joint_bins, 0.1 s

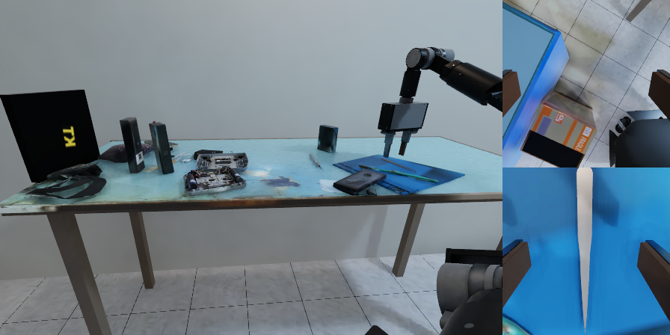R joints 58 37 -54 -39 112 113 -7, 448 -877 44, 0 0 -100, -31 -95 0, 62. L joints -37 70 -37 -70 -96 135 -57, 538 428 217, 31 -2 -95, -4 -100 1, 74. Torso joints 254. Base. Head -36 22. Camera 110 -26 291, 75 -55 -37, -59 -81 0

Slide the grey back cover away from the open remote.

126 130 131 130 130 127 125 213 128 128 128 128 128 128 128 255 128 128 128 128 128 128
